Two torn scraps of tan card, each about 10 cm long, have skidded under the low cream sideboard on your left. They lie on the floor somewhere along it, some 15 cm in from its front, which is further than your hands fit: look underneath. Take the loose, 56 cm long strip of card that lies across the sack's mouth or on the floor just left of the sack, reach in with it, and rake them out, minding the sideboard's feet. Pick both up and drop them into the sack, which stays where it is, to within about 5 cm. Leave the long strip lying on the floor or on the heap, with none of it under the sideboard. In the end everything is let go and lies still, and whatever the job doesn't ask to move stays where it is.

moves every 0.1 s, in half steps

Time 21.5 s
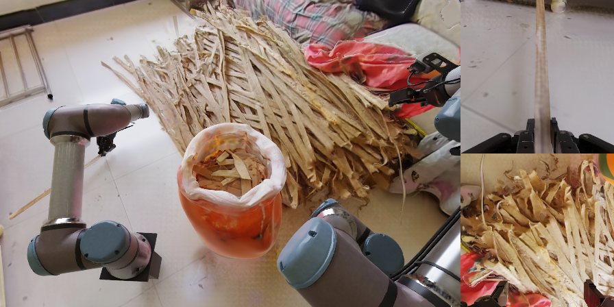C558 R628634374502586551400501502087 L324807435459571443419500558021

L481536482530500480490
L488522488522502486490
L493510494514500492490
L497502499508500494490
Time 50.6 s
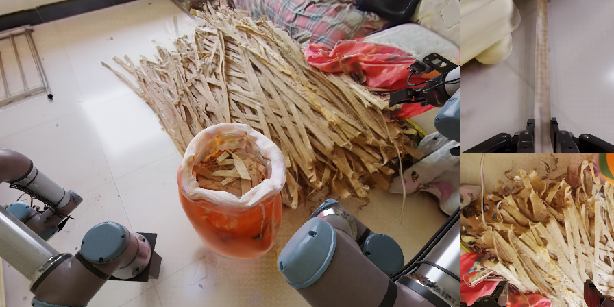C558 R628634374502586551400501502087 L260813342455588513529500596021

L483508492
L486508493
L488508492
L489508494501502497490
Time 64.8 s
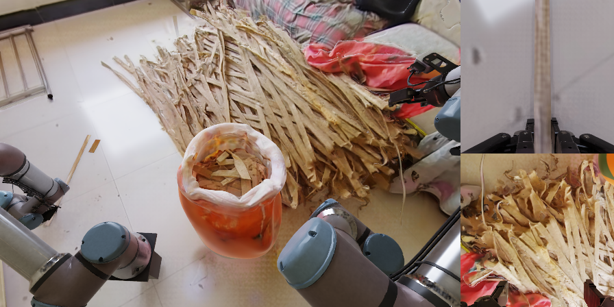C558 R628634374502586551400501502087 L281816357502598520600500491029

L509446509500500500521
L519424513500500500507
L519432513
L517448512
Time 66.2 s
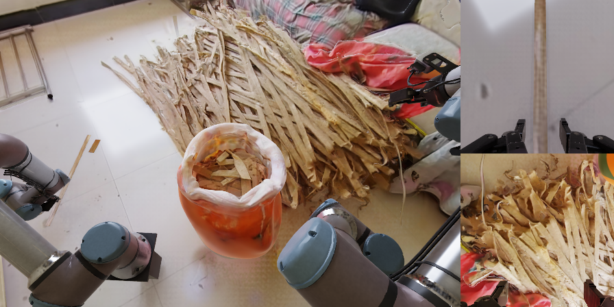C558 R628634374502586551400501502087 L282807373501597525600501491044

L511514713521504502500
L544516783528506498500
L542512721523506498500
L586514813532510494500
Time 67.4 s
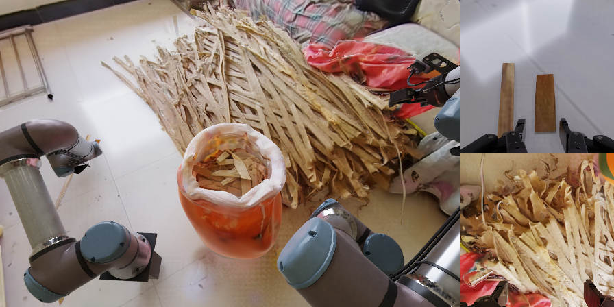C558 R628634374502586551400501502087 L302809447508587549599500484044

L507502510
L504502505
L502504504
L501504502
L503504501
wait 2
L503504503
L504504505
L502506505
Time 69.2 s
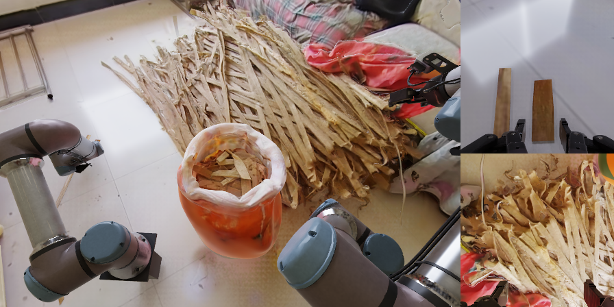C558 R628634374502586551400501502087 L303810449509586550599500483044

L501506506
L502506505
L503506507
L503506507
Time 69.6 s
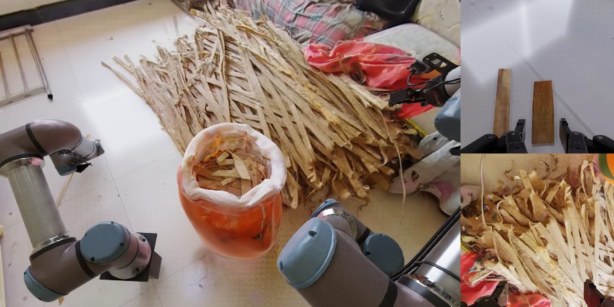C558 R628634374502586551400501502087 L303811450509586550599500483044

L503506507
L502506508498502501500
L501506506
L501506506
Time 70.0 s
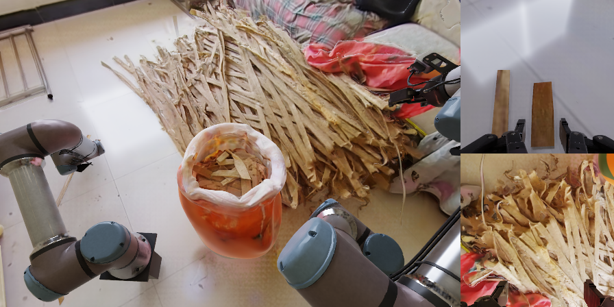C558 R628634374502586551400501502087 L303811451509587549599500483044

L501506506
L503506507
L503506507
L503506507
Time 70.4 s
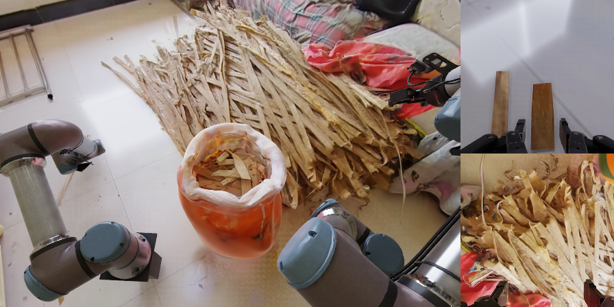C558 R628634374502586551400501502087 L304812452509587549598500483044

L502506508
L502506508
L502506508
L501506506
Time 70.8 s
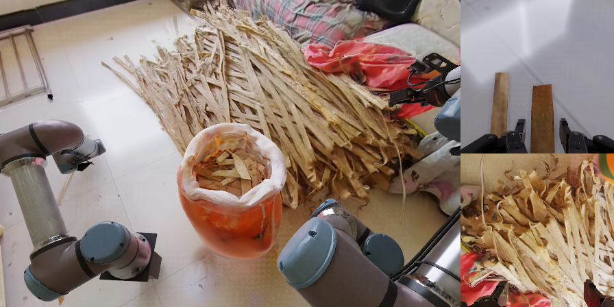C558 R628634374502586551400501502087 L304812453509587549598500483044

L502506505
L502506505
L503506507
L503506507500502500500
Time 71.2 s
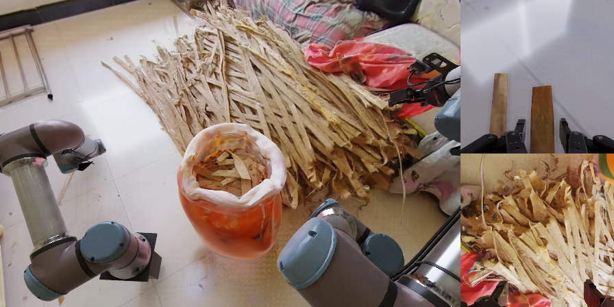C558 R628634374502586551400501502087 L304812453509587549598500483044

L502506508
L502506508
L502506508
L503506507
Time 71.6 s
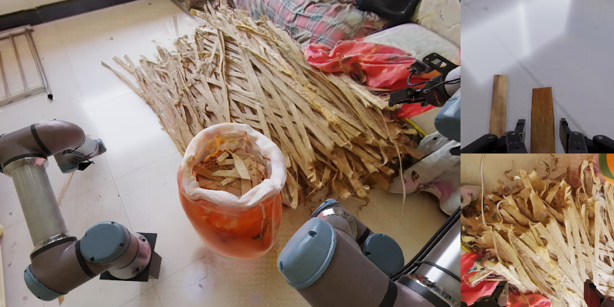C558 R628634374502586551400501502087 L304813454509587549598500482044

L503506507
L503506507
L503506507
L503506507
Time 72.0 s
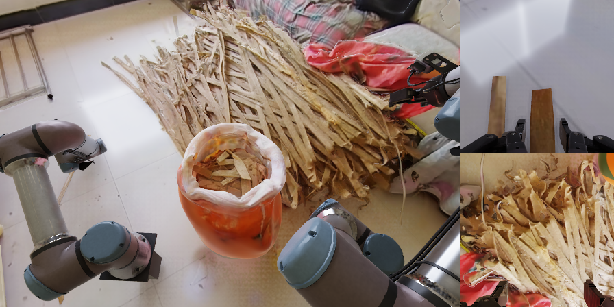C558 R628634374502586551400501502087 L304813455509587549598500482044

L503506507
L502508505
L502508504
L501510502
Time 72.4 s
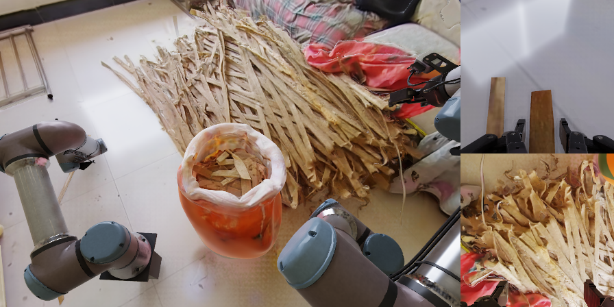C558 R628634374502586551400501502087 L305814456509587549598500482044

L500510500
L500508500
L500508500
L500508500
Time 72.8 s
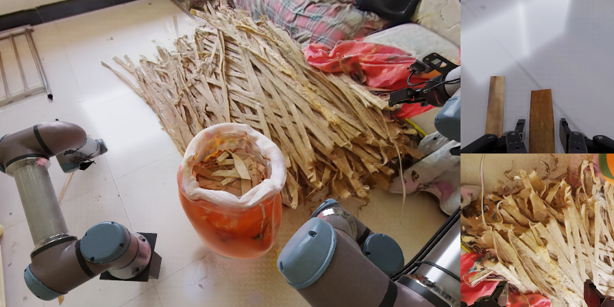C558 R628634374502586551400501502087 L305815456509587549598500482044

L500508500
L500508500
L500506500
L500504500
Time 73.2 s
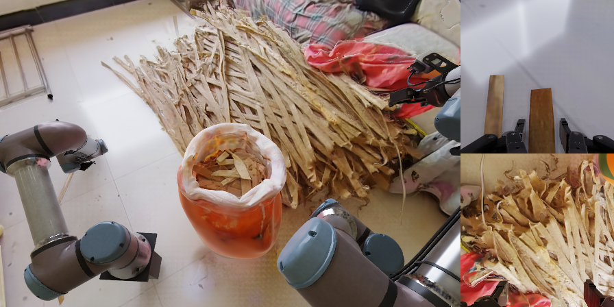C558 R628634374502586551400501502087 L305816456509587549598500482044

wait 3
L498502501
L499504503
L501504502
L500502500
hold
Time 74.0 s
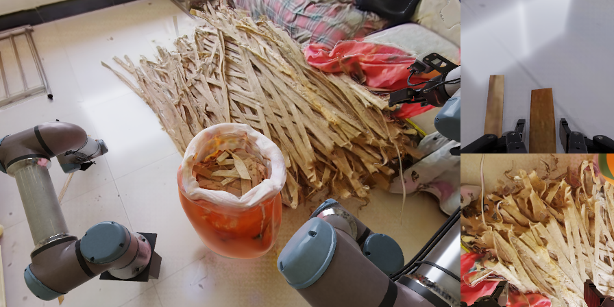C558 R628634374502586551400501502087 L305816456509587549598500482044

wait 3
L500500500
L500496500
L501496497
L500496496
L499496494
L498498492
L498498495
L498498495
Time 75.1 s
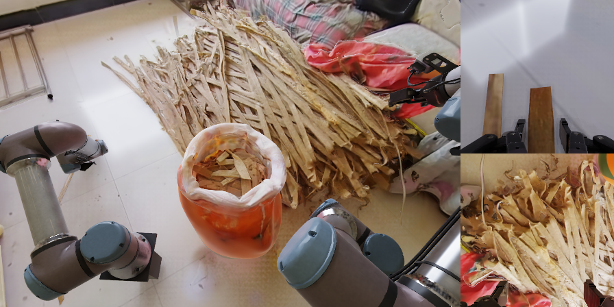C558 R628634374502586551400501502087 L305816455509587549598500482044

L497496497
L497496497
L497496497
L497498497
L497498499
hold
hold
hold
L498496501
L499496503
L499496503
L499496503
L499496503
L499496503
L500496504
L500498504
L499498503
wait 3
L501500502500502500460
L501500502500502500460
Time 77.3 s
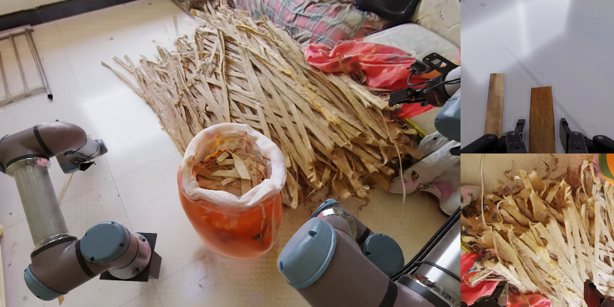C558 R628634374502586551400501502087 L305816455509587549598500482044

L501500502500502500460
hold
L500500500500500500465
L500500500500500500470
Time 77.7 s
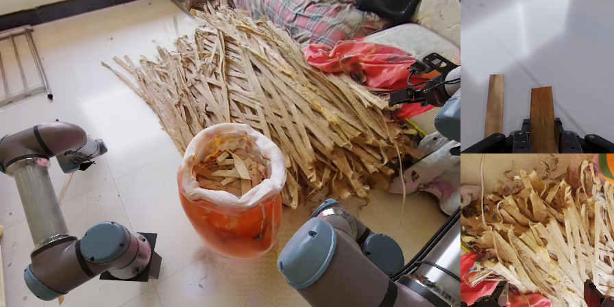C558 R628634374502586551400501502087 L305816455509587549598500481031

L500500500500500500470
L500500500500500500470
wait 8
L512460492500496500490
L524420485499490498490
L550390470498480496490
L575374457496472495490
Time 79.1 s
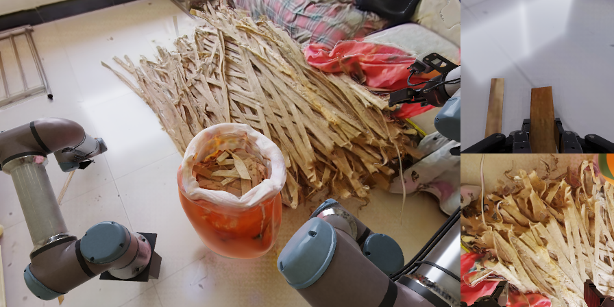C558 R628634374502586551400501502087 L307808454508587549599499485031

L595370443496464495490
L609370435495460494490
L588402447496468495490
L591402445496468495490
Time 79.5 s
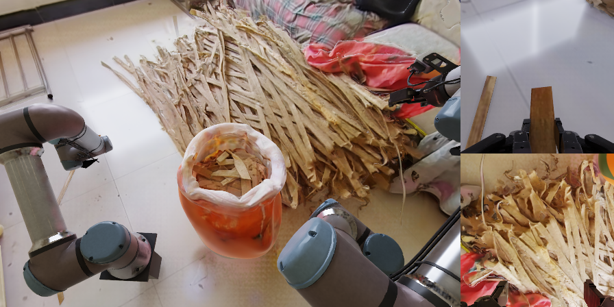C558 R628634374502586551400501502087 L319793447503588548600497500031

L595400443496466495490
L603390437495462494490
L612380433495458494490
L617376429493456494490
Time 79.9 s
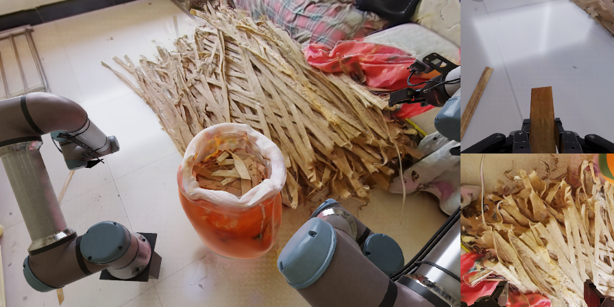C558 R628634374502586551400501502087 L331781440498589546599494515031

L591404443496466495490
L591404443496466495490
L594402442496466495490
L602392436495462494490
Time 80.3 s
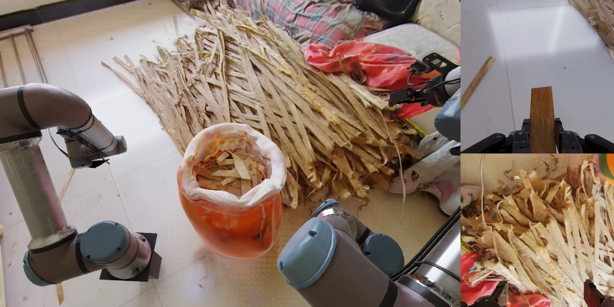C558 R628634374502586551400501502087 L342768433493590544595493530031

L612382431493460494490
L616378427493456494490
L591406443494466496490
L592406441496466495490
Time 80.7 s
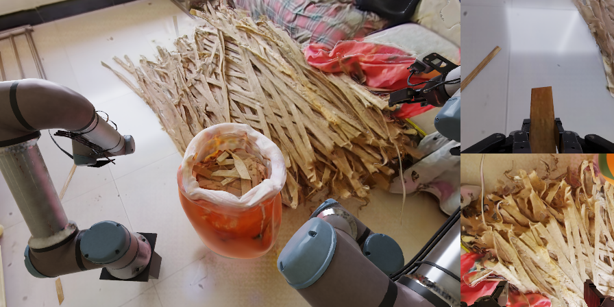C558 R628634374502586551400501502087 L355754426488591540589491546031

L593404440496466495490
L604394435495462494490
L611384430493458494490
L616378427493456494490
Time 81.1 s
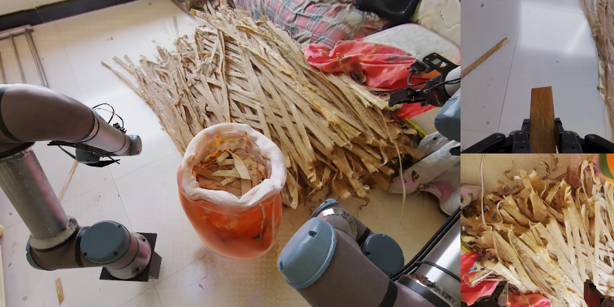C558 R628634374502586551400501502087 L367741419485592536580490559031

L590408441494466496490
L590406441496466495490
L593404440496466495490
L602394434495462494490
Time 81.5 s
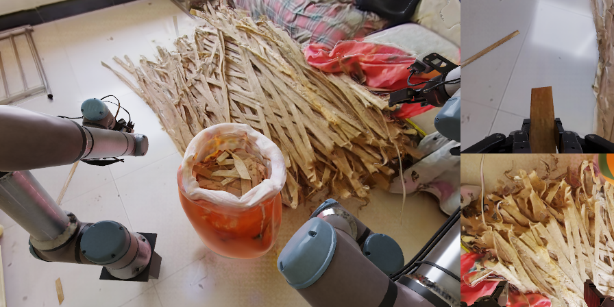C558 R628634374502586551400501502087 L379729412482593531570490571031

L611384430493460494490
L615378425493458494490
L588406442494466496490
L591402443496466495490
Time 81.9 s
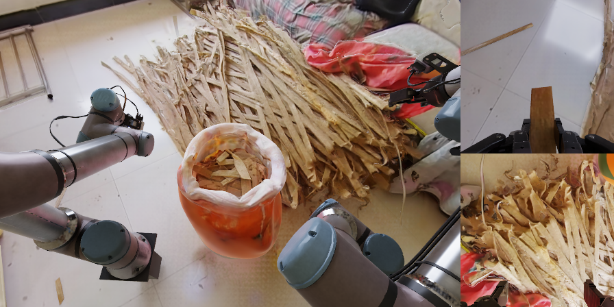C558 R628634374502586551400501502087 L392716404480594526557490582031

L592400441496464495490
L602390436496462495490
L612382431495458494490
L616376427493458494490
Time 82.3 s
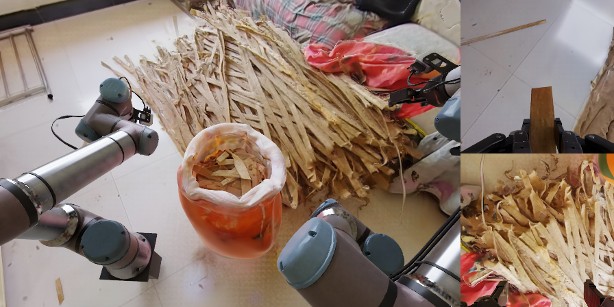C558 R628634374502586551400501502087 L404703397478595520543491590031

L589404444496466495490
L591402443494466496490
L593400440496466495490
L602388436494462496490
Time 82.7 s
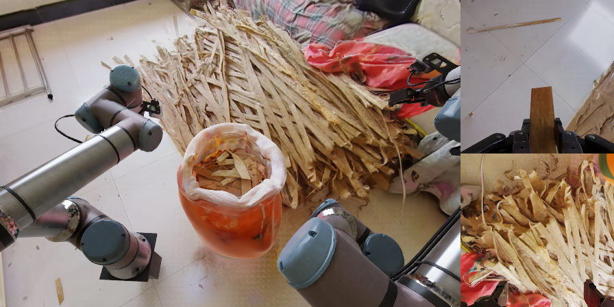C558 R628634374502586551400501502087 L416691389478596515529492595031

L612380431495458494490
L616374427493456494490
L591402443496466495490
L591402443496466495490
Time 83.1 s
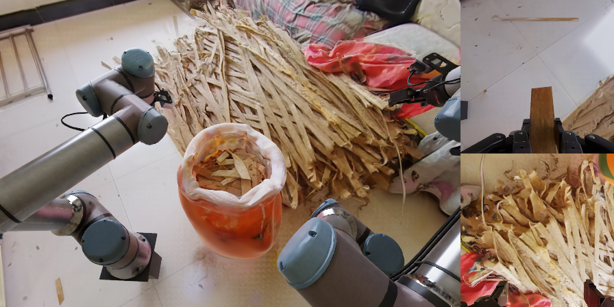C558 R628634374502586551400501502087 L429677382478597509512494599031

L594400442496466495490
L605390437495462494490
L613380431493460494490
L619376428493458494490
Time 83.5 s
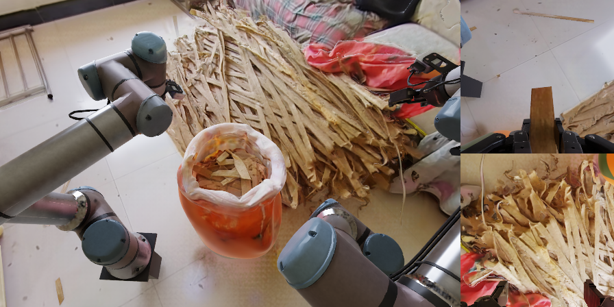C558 R628634374502586551400501502087 L441664375480598504497495600031

L591404443494468496490
L591404443494466496490
L594402442494466496490
L605392437493462494490
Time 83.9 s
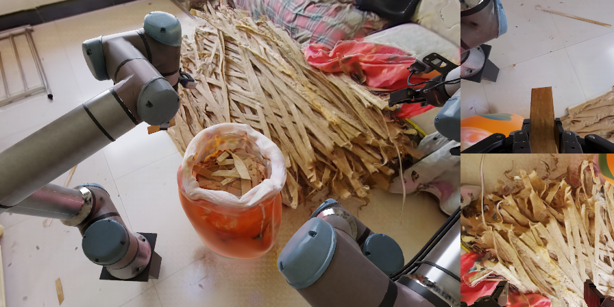C558 R628634374502586551400501502087 L453652368481598499482498598031

L584414448496470495490
L559438464497478497490
L534464478497488499490
L517482490500494500490
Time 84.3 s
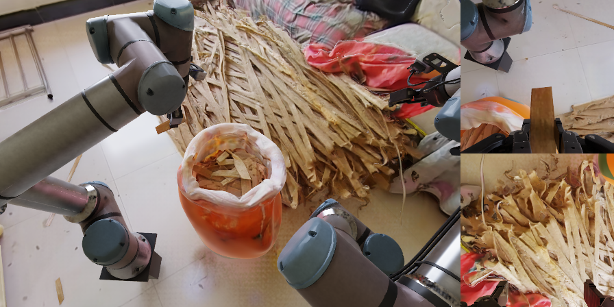C558 R628634374502586551400501502087 L461643363483599495472500596031

L508492494
L504498498
hold
hold
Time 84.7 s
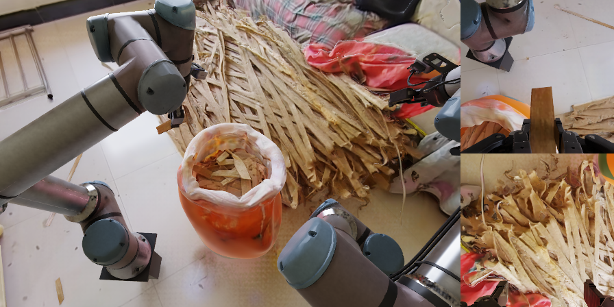C558 R628634374502586551400501502087 L462642362484599495471500596031

hold
L530514497
L598552488
L685602466
L672598468
L719632435
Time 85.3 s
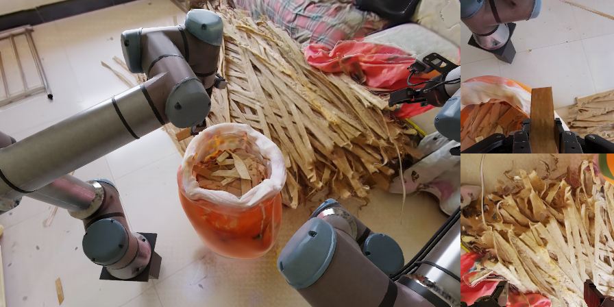C558 R628634374502586551400501502087 L478651360484599496471499596031

L666602444
L679620420
L651606422
L612582438
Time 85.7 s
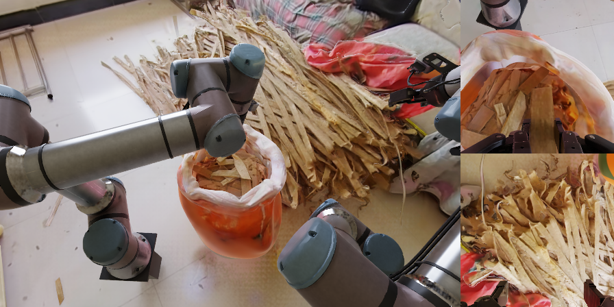C558 R628634374502586551400501502087 L499664352484599496471499596031

L572556456
L539532475
L520518486
L508508494
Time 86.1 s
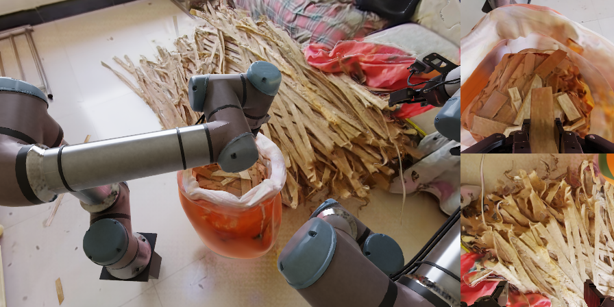C558 R628634374502586551400501502087 L506669348484599496471499596031

hold
L496500502
L493498503
L493498503
L493496503
L493496503
L495496502
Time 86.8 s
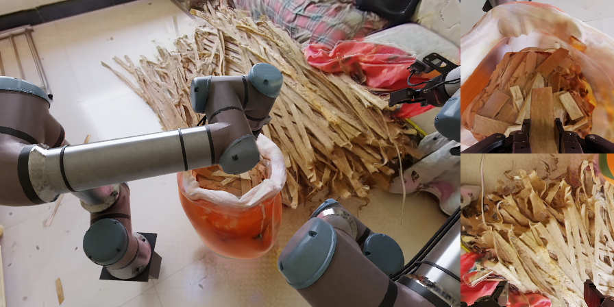C558 R628634374502586551400501502087 L507670347483599495471500596031

L495494502498500501514
L493494503498500501514
L484460507500500500514
L473428512500500500514
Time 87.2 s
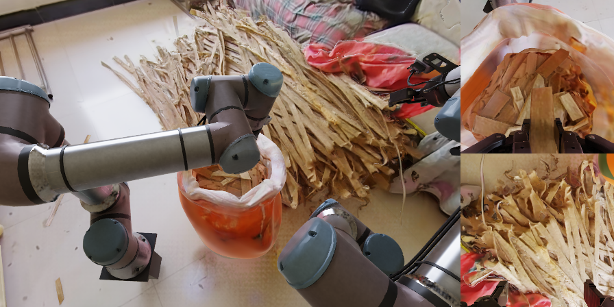C558 R628634374502586551400501502087 L506669347483598495471500596037

L442404522500500500514
L412390529
L385388537
L367388541
